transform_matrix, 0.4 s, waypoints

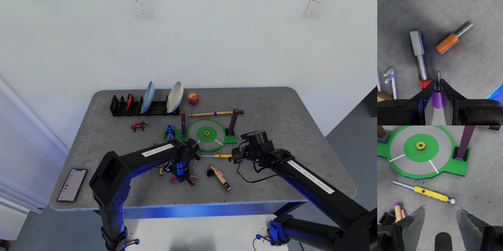R 307 -197 137, 60 16 -78, 25 -97 0, 42. L 239 67 41, 1 -1 -100, -81 -58 0, 6. Camera -106 49 832, 63 -3 -78, -4 -100 1
right matrix: 0.757 0.254 0.602 0.307 0.197 -0.967 0.160 -0.197 0.623 -0.002 -0.782 0.137; gripper: 0.042
left matrix: 0.584 -0.811 0.008 0.239 -0.811 -0.585 -0.007 0.067 0.011 -0.003 -1.000 0.041; gripper: 0.006

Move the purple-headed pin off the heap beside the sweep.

right matrix: 0.757 0.254 0.602 0.307 0.197 -0.967 0.159 -0.197 0.623 -0.002 -0.782 0.137
left matrix: 0.752 -0.659 0.003 0.248 -0.659 -0.752 0.013 0.130 -0.007 -0.012 -1.000 0.063; gripper: 0.000
